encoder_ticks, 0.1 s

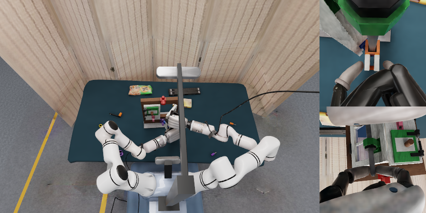R joints 27 -70 52 -115 28 -21 150, 378 -39 297, 85 20 -49, -18 98 9, 9, tips 14 97 111, 5 112 147, -8 78 94, -25 82 77, -43 76 77. L joints -69 -93 -6 -113 -129 -59 299, 346 -45 150, 49 4 -87, 11 -99 2, 32, tips 20 94 119, 44 122 142, 34 75 79, 51 74 70, 61 80 51. Camera -129 49 1255, 51 -2 -86, -2 -100 0
2352,1256,2640,737,2363,1814,3756,9,14,97,111,5,112,147,-8,78,94,-25,82,77,-43,76,77,1263,986,1975,768,576,1375,5454,32,20,94,119,44,122,142,34,75,79,51,74,70,61,80,51

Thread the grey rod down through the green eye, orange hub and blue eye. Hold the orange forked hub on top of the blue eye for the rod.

2351,1254,2638,740,2361,1809,3755,32,14,97,112,5,113,148,-8,78,94,-25,82,77,-43,76,77,1259,994,1971,746,564,1368,5469,38,19,94,118,44,121,142,34,75,79,51,74,70,61,80,51
